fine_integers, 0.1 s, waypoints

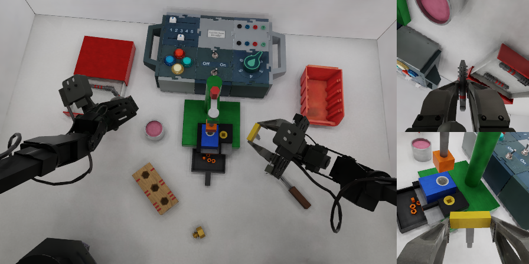R 362 -122 111, 45 71 -54, 89 -42 19, 45. L 423 230 94, 70 -8 -71, -31 86 -41, 10. Camera 154 16 774, 29 1 -96, 9 -100 1
36233,-12219,11116,-20219,-14216,-12563,4531,42279,22993,9438,-5868,23092,-3524,1007

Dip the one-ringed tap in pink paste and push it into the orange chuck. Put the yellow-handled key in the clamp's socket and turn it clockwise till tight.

36584,-10714,10787,-18785,-13747,-12517,0,41709,21972,9809,-4358,22581,-3366,0
